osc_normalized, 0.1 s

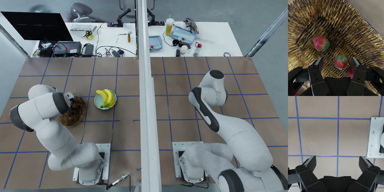R 329 -372 321, -1 -1 -100, -100 -1 1, 85. L 399 589 53, -1 -1 -100, -75 -66 2, 57. Camera -101 12 1244, 47 -3 -88, -2 -100 2

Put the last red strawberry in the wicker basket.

[0.000, 0.000, 0.000, 0.000, 0.000, 0.000, -1.00, -0.023, 0.000, 0.133, -0.003, -0.004, -0.005, -1.00]
